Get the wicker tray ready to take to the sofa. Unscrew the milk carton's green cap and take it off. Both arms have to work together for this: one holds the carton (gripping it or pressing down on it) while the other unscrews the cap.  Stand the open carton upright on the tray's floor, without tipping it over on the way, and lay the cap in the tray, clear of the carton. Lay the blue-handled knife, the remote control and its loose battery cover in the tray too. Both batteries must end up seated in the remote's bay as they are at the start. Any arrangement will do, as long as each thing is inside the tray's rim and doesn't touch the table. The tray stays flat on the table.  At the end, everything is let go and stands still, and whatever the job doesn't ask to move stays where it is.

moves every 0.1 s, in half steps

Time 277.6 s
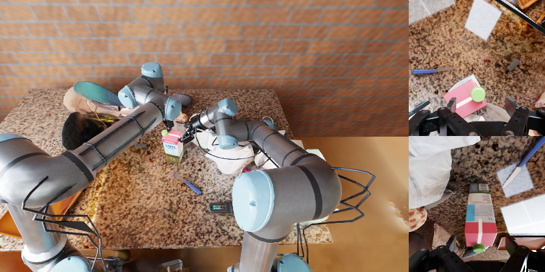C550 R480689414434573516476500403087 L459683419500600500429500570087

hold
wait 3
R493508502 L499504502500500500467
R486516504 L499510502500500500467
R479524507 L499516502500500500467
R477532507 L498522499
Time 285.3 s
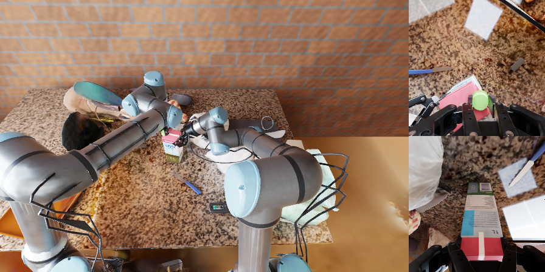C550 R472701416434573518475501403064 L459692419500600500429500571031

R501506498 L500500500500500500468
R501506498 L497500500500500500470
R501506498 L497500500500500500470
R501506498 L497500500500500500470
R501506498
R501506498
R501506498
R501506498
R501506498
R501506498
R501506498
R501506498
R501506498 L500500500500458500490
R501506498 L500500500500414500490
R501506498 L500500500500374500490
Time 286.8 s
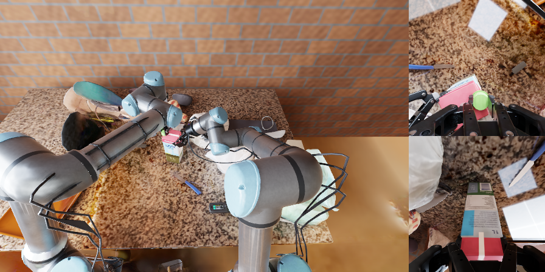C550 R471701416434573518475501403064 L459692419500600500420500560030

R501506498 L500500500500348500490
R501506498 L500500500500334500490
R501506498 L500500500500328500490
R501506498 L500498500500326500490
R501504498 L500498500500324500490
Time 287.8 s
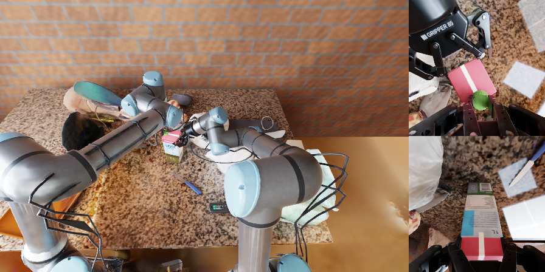C550 R471701416434573518475501403064 L459692419500600500434500425030

R501504498 L500492500500426500490
R501504498 L500492500502428501490
R501504498 L500492500502428501490
R501504498 L501486498502430501490
R501504498 L501476498500430500490
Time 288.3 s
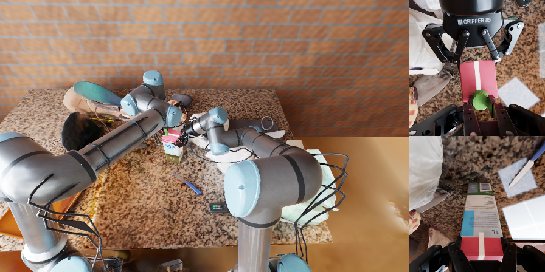C550 R471701416434573518475501403064 L458691419499600500464500407030

R501504498 L503466500500430500490
R501504498 L502460501500430500490
R501504498 L502456501501430498490
R501504498 L503454500501430498490
R501504498 L501452498501430498490
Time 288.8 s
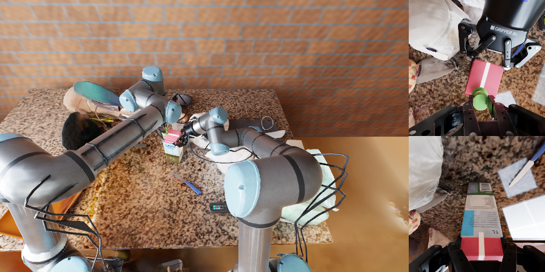C550 R471701416434573518475501403064 L459687419499600500499500400030

R501504498 L501452498500430500490
R501504498 L501462498500446500490
R501504498 L503474500500462500490
R501504498 L503482500500478500490
R501504498 L503490500500490500490
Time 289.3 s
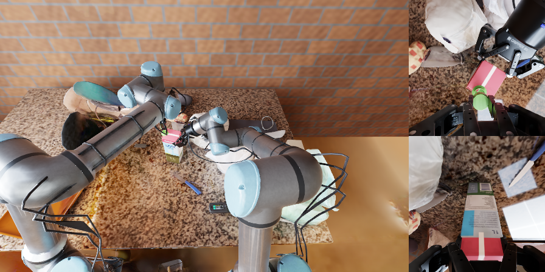C550 R471701416434573518475501403064 L458681419499600500528500404030

R501504498 L503492500
R501504498 L503494500
R501504498 L503496500
R501504498
R501504498
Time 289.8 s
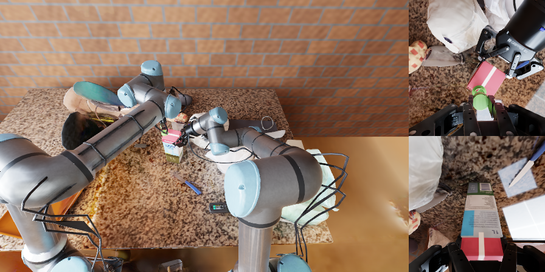C550 R471701416434573518475501403064 L459681419499600500530500405030

R501504498
R501504498
R501504498
R501504498
R501504498 L484504500500498500490
R501504498 L446516504500492500490
R501504498 L385532507500482500490
R501504498 L312552503500470500490
R501504498 L239572489500458500490
R501504498 L277562485500464500490
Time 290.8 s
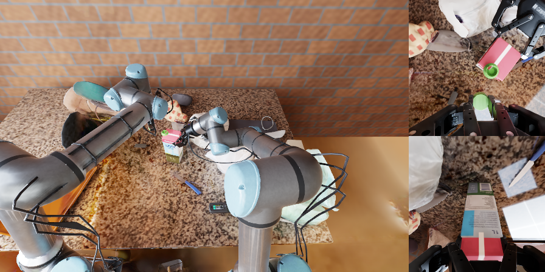C550 R471701416434573518475501403064 L439686420499600500539500408030

R501504498 L232576462500456500490
R501504498 L299558464500466500490
R501504498 L247576434500456500490
R501504498 L305558444500466500490
R501504498 L249578402500456500490
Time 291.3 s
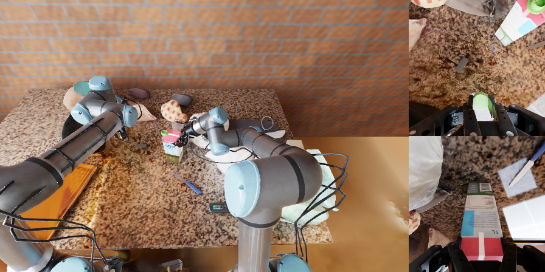C550 R471701416434573518475501403064 L404696414500600500557500418030

R501504498 L305562418500466500490
R501504498 L256582370500454500490
R501504498 L315564393500464500490
R501504498 L274584341500452500490
R501504498 L329564371500464500490
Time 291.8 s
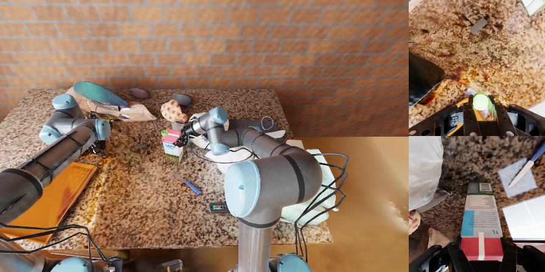C550 R471701416434573518475501403064 L375705400500600500571500430030

R501504498 L300582318500454500490
R501504498 L350562354500464500490
R501504498 L332578302500454500490
R500504500 L377560345500464500490
R501504498 L368574299500456500490
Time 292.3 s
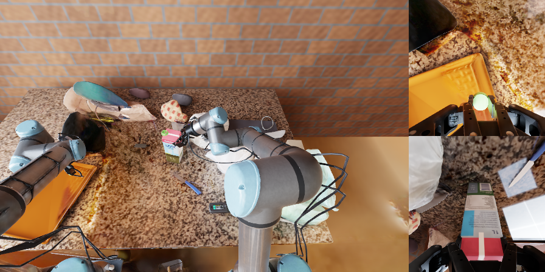C550 R472701416434573517475501403064 L347717373500600500586500449030

R501504498 L374580269500452500490
R501504498 L403566309500462500490
R501504498 L414568292500460500490
R501504498 L433564300500462500490
R500504500 L449560312500464500490
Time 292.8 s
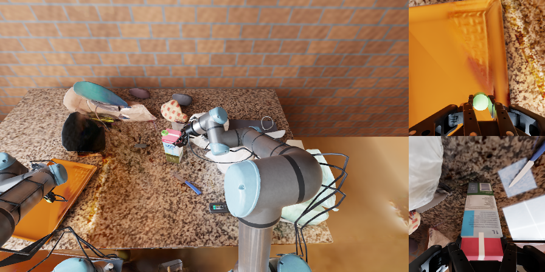C550 R472701416434573517475501403064 L332727342500600500595500468030

R500504500 L465548348500470500490
R501504498 L480534396500480500490
R501504498 L490520439500488500490
R501504498 L496510466498494499490
R501504498 L498506483
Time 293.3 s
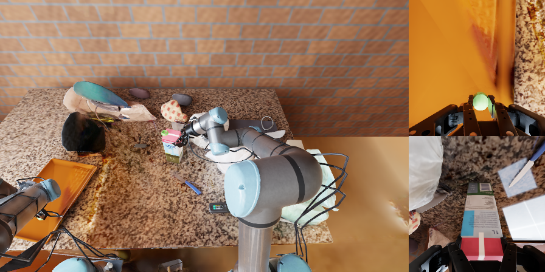C550 R472701416434573517475501403064 L328732327500600500597500478030

R501504498 L499504492
R501504498 L501502496
R500504500 L501502496
R500504500
R501504498
R501504498
R501504498
R501504498
R501504498
R501504498
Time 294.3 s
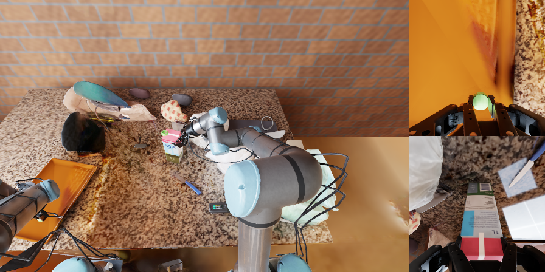C550 R472701416434573517475501403064 L328732326500600499598500478030

R500504500497500500523 L500508503
R500504500497500500523 L500518503
R500504500497500500523 L500526503
R501504498497500500523 L499532502
R500502500500500500519 L500534500
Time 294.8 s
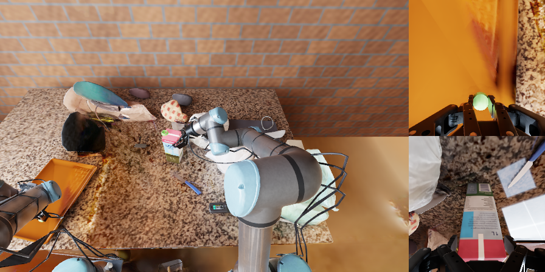C550 R471702416434573517475500403086 L328735326500600499598500478030

L500536500
L500536500
L500536500
R506490499 L500530500
R511482499 L500524500
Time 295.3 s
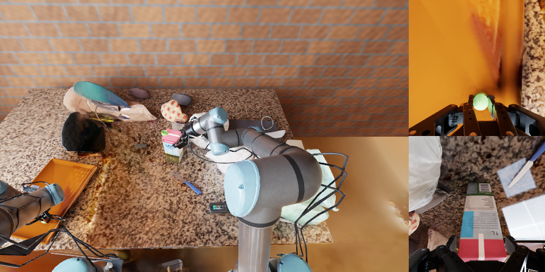C550 R472702416434573517475500403087 L328740326500600499598500478030

R515472497 L499518502
R519464495 L499512502
R521462493 L499508502502500501520
R521460493 L500504500502500501520
R521462493 L500502500502500501520
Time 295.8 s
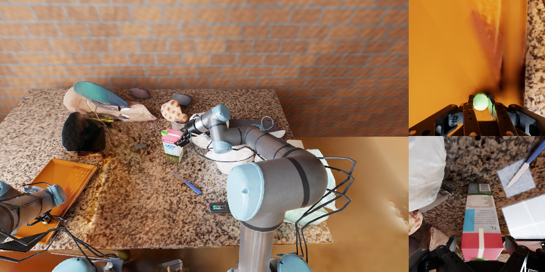C550 R474698416434573517475500403087 L328742326500600499598500478030

R519462495 L500500500500500500520
R517468495 L500500500500500500520
R517468495 L499490502500500500507
R517466495 L500480500
R518464496 L499470502
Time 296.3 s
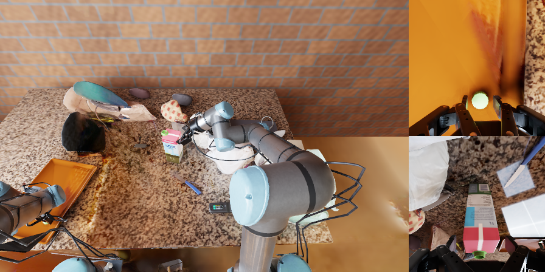C550 R477693415434573517475500403087 L328742326500600499598500478050

R519460495 L499462502
R515468497 L499464502500500500506
R510476497 L499470502500500500506
R507484498 L499476502500500500506
R503490500 L499482502500500500506
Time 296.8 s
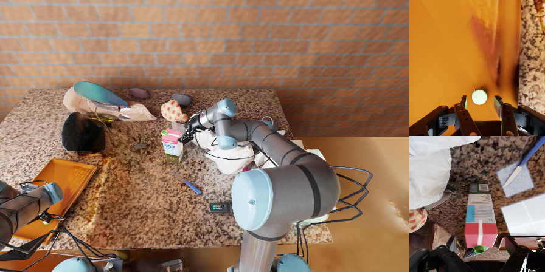C550 R479689414434573517475500403087 L328737326500600499598500478054

R501492498 L499486502
R500494500 L499488502
L499490502
L499490502
L499490502
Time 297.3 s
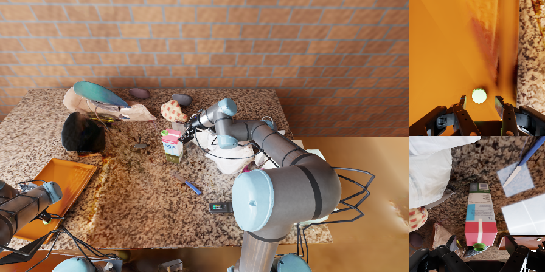C550 R479688414434573517475500403087 L328735326500600499598500478056

L499488502
L499488502
L499488502
L499488502
L499490502
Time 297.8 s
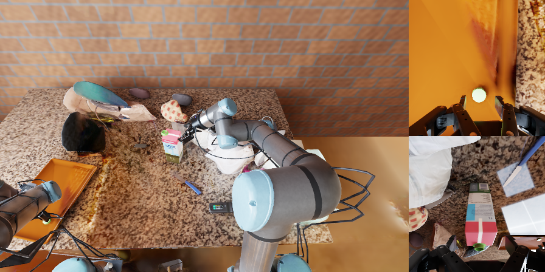C550 R479688414434573517475500403087 L328734326500600499598500478056

L499490502
L499492502
L499494502
L499494502
L499496502
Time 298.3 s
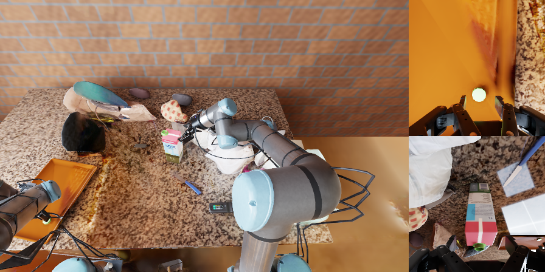C550 R479688415434573517475500403087 L328733326500600499598500478056

L499496502
hold
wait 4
R507484498501502496500
R529438489505504487500
R559368473514510473500
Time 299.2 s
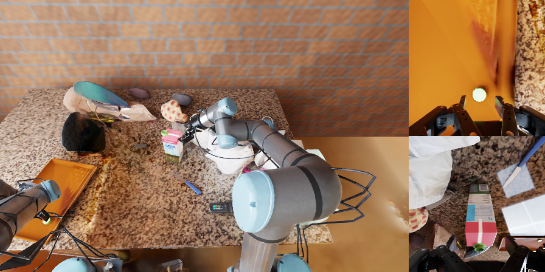C550 R480687414436575518474501403087 L328733326500600499598500478056

R600288444523516457500
R589312448522514462500
R622264413527520453500
R595322427521516463500
R629280385525520456500
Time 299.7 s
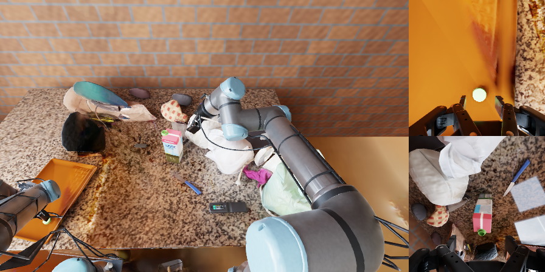C550 R495658405455583531468518407087 L328733326500600499598500478056

R600332405520516468500
R633296363524520460500
R602346389519516469500
R625326357523520464500
R629330345523520464500
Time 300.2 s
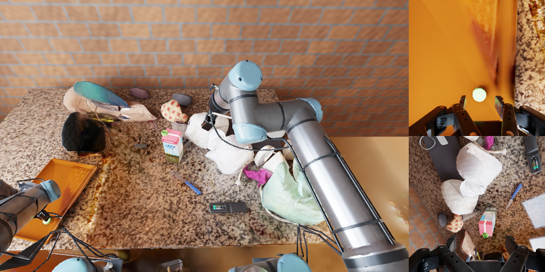C550 R512631388474586544465534413087 L328733326500600499598500478056

R603368372518516471500
R586392390514514478500
R556432429508508486500
R535460456506506492500
R519478476504502495500
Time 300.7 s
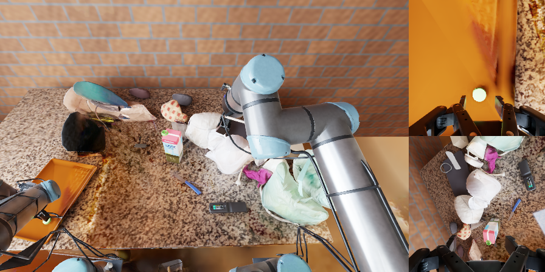C550 R524616374487585551464544418087 L328733326500600499598500478056

R510488487
R505492494
R501494496
R500496497
hold
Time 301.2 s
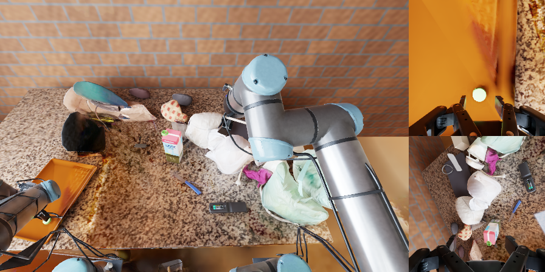C550 R525615372488585552464545418087 L328733326500600499598500478056

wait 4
L501498518500504500500
L505492568500520500500
L517486643500542500500
L541478733500568500500
L541482707500560500500
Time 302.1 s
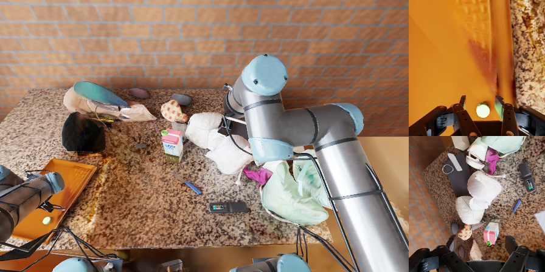C550 R525615372488585552464545418087 L330731340500600499593500464056

L578482770500578500500
L567488706500560500500
L617490765500580500500
L599494705500562500500
L661498764500582500500
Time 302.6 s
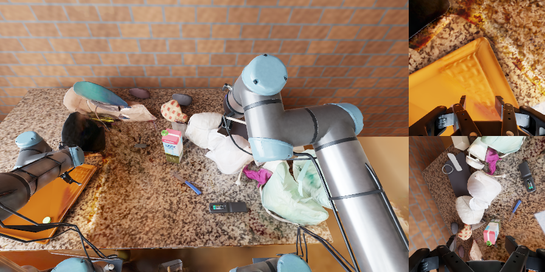C550 R525615372488585552464545418087 L340730373500600499577500436056

L633500703500564500500
L701508749500582500500
L662508688500564500500
L729516720500580500500
L682514663500562500500
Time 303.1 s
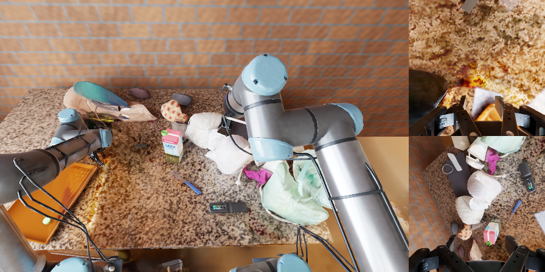C550 R525615372488585552464545418087 L367730409500600499544499410056

L737520678501574498500
L684516629501556498500
L720522634501562498500
L724524620500560500500
L679520590500548500500
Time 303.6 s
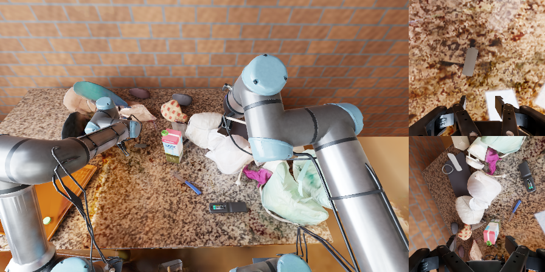C550 R525615372488585552464545418087 L398733431500600500513500401056

L648518568500538500500
L595512541500524500500
L557508524500514500500
L531504512500508500500
L515502507
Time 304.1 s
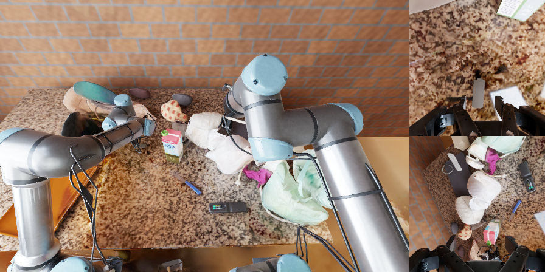C550 R525615372488585552464545418087 L413735437500600500500500400056

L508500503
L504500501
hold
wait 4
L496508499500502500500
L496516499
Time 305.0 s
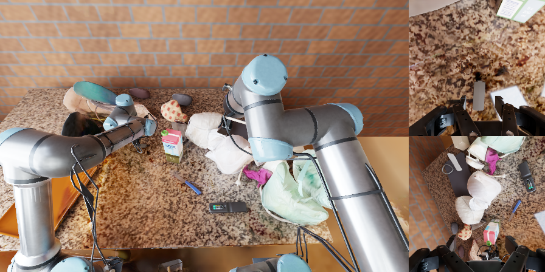C550 R525615372488585552464545418087 L414735438500600500499500400056

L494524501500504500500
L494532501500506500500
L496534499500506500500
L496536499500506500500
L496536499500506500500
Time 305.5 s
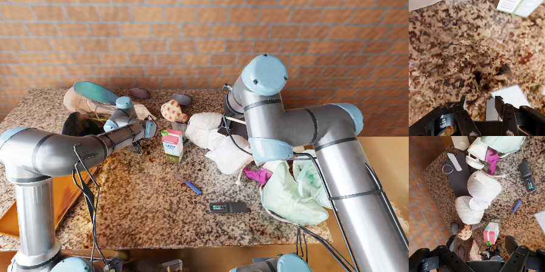C550 R525615372488585552464545418087 L413739438500600500497500400056

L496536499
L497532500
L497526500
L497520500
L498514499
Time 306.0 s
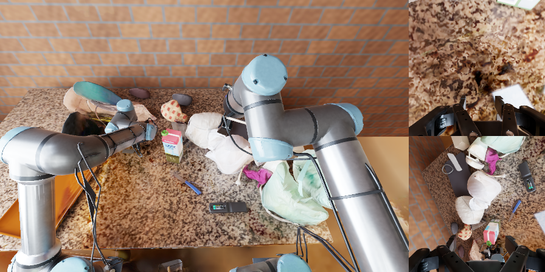C550 R525615372488585552464545418087 L413744438500600500495500400056

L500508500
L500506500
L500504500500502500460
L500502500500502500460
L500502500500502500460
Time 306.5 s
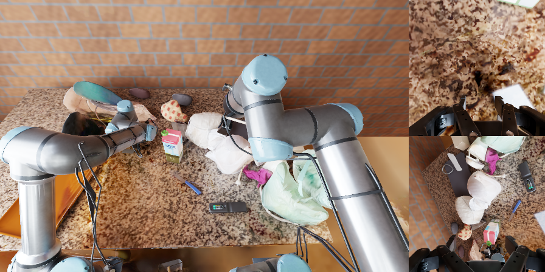C550 R525615372488585552464545418087 L413744438500600500494500400052

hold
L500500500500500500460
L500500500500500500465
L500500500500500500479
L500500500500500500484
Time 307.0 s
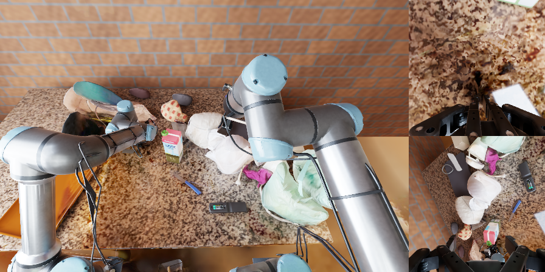C550 R525615372488585552464545418087 L413744438500600500494500400012

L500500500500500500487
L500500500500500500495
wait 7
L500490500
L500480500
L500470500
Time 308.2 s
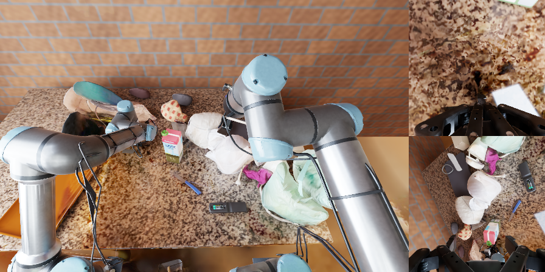C550 R525615372488585552464545418087 L413744437500600499494499400000

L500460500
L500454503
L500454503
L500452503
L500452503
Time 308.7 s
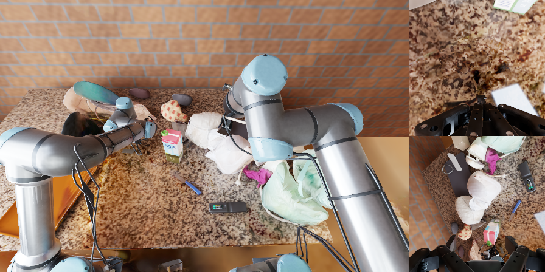C550 R525615372488585552464545418087 L412739437500600499494499400000

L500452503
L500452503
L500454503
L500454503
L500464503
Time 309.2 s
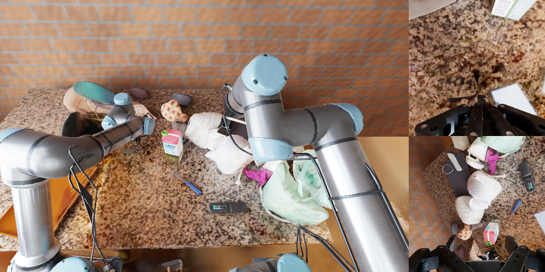C550 R525615372488585552464545418087 L413733437500600499494499400000

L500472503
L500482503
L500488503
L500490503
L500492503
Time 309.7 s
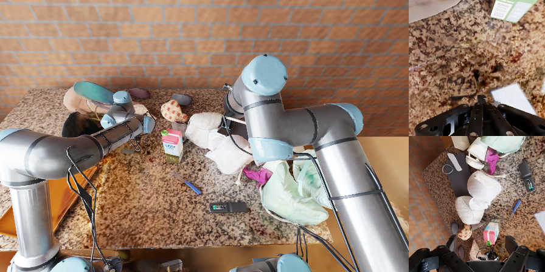C550 R525615372488585552464545418087 L413731437500600499494499400000

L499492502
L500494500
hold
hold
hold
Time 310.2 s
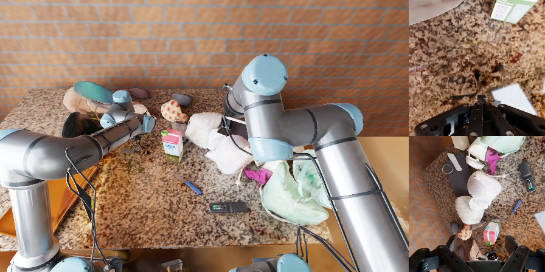C550 R525615372488585552464545418087 L413729438500600500494500400000

hold
hold
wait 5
L500500500500500500540
L500500500500500500540
L500498500500500500540
